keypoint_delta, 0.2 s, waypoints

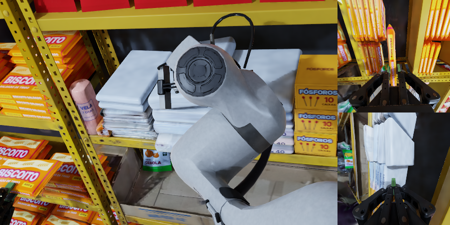R 3 545 726, 9 66 74, 8 -75 66, 0. L -658 856 828, 30 7 95, 2 -100 6, 24. Camera 1056, -13 62 77, 98 21 0

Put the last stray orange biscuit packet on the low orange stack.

R498502500500498502499505496 L501499506495520500496473504
